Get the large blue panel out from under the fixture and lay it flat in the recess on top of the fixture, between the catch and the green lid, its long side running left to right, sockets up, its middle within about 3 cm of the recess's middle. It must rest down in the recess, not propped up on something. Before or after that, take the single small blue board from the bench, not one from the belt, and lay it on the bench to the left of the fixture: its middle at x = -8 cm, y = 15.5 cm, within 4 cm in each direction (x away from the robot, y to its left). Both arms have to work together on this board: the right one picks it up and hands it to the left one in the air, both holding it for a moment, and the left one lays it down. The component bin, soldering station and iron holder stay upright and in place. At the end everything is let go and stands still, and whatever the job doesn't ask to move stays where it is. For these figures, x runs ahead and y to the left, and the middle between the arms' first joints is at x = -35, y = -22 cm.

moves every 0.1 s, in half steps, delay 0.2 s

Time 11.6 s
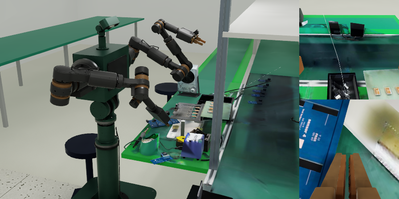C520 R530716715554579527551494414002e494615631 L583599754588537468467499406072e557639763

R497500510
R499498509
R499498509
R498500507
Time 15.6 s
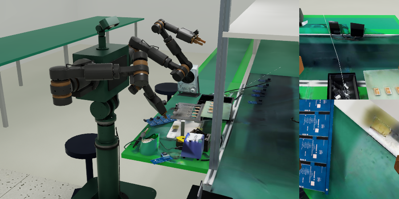C520 R520690707535584541543524413072e491590612 L583599754588537468467499406072e557639763

R461368480534504518500e449418412
R475414490520502508500e464450447
R494468494507502502500e485482482
R499494498
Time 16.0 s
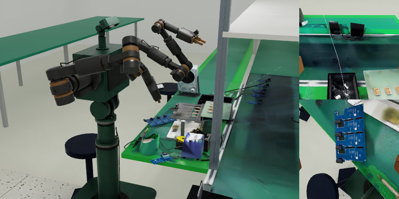C520 R512663703526576560535550421072e483573594 L583599754588537468467499406072e557639763

hold
hold
hold
hold
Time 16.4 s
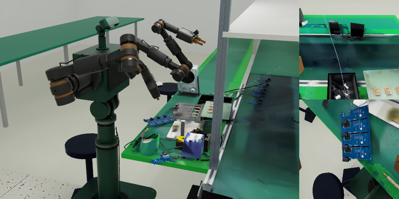C520 R511662704526575561535552422072e482572591 L583599754588537468467499406072e557639763

R501502496e499498496
R501508480502500506500e499506479
R500514460507502512500e499518451
R501518442512504515500e497528427
R500522428517504517500e492538407
R495524417523508522500e482548392
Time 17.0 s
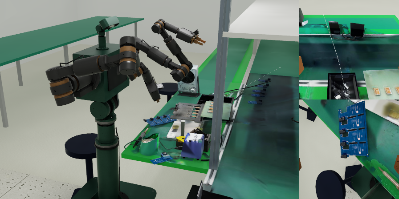C520 R511664696521574564530558424072e481575581 L583599754588537468467499406072e557639763

R494526407525512523500e472558382
R492528401529516521500e458564377
R492526396535522519500e442568374
R492528388535528515500e426570378
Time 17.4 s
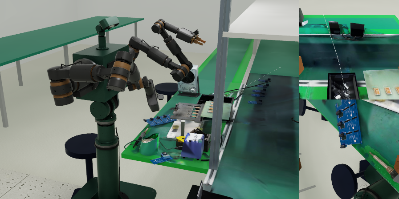C520 R509670677515562577514576436072e474586558 L583599754588537468467499406072e557639763

R494528383533534514500e412566387
R495532379529540511500e399566396
R493534375524546508500e390558408
R489538370518550508500e384546425
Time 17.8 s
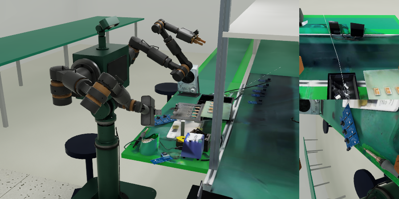C520 R508675652530543585494590457072e457600535 L583599754588537468467499406072e557639763

R485540369513550506500e385534440
R480544373506548504500e390524455
R472544382500544506500e401514468
R471538396498540507500e412506479
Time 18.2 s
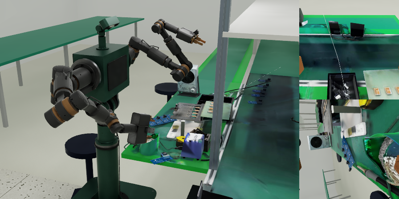C520 R505684624559536572478593471072e434608521 L583599754588537468467499406072e557639763

R471532415496532506500e429502485
R476524439495522504500e448500491
R485514465497512503500e471500496
R493506488e489500500
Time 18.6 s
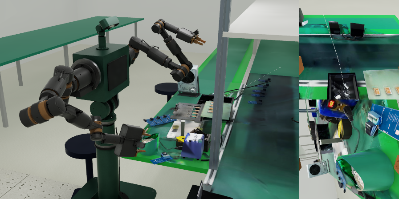C520 R499691605573540555468592475072e419609516 L583599754588537468467499406072e557639763

hold
hold
hold
hold
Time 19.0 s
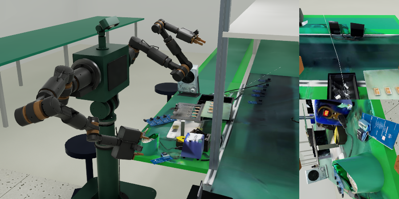C520 R498691603574541553467591476072e416609516 L583599754588537468467499406072e558639764

L502494506499498498500e503498508
L513480523497492492500e511496530
L523460547497484486500e519490559
L529442568495476481500e525484587
L531426585493472475500e525478612
L525414599496470472500e520470633
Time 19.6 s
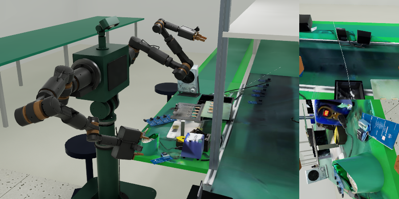C520 R498691603574541553467591476072e416609516 L587591763594526478477498403072e560637776

L516404609497468467500e510462645
L506396611496468465500e496456654
L494396606499470467500e482450655
L483398602500474466500e466448648
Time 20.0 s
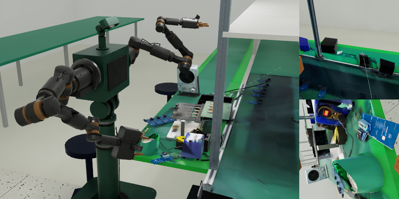C520 R498691603574541553467591476072e416609516 L591570785600502499499497400072e562630805

L474404592503476467500e455450640
L469414579505478473500e447450623
L468428565505484477500e444454603
L470442553504486482500e448464585
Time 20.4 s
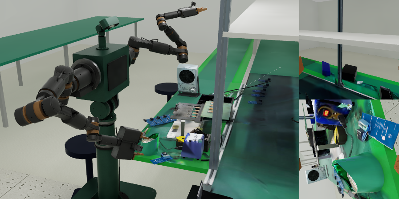C520 R498691603574541553467591476072e416609516 L586549805596477516516496401072e554620833

L476458539503490486500e458472560
L485476523501494491500e474486535
L495492508e490494512
hold
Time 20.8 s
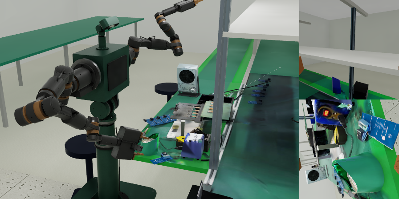C520 R498691603574541553467591476072e416609516 L581539813591466523523496403072e546613847

hold
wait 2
L503500501e499502503
L503502503e499506503
L504506505e499510503
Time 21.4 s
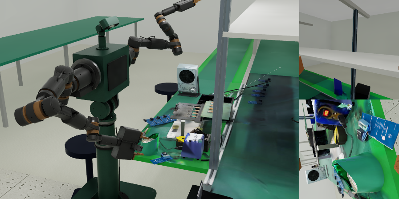C520 R498691603574541553467591476072e416609516 L581539813591466523523496403072e545613849

L507508508497500497500e499516503
L510510511495498498500e499522503
L515514512495496498500e498524505
L514514514494496496500e494530506
